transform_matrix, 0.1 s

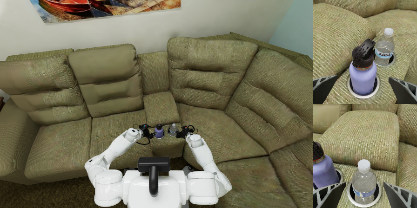R 503 -180 168, 70 38 -60, 43 -90 -7, 57. L 499 46 178, 50 -59 -64, -73 -68 5, 73. Camera -103 -27 1456, 56 3 -83, 1 -100 -3
right matrix: 0.565 0.431 0.703 0.503 0.210 -0.900 0.383 -0.180 0.798 -0.068 -0.599 0.168; gripper: 0.057
left matrix: 0.460 -0.733 0.501 0.499 -0.444 -0.679 -0.585 0.046 0.769 0.047 -0.638 0.178; gripper: 0.073

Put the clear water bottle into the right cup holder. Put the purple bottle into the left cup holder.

done
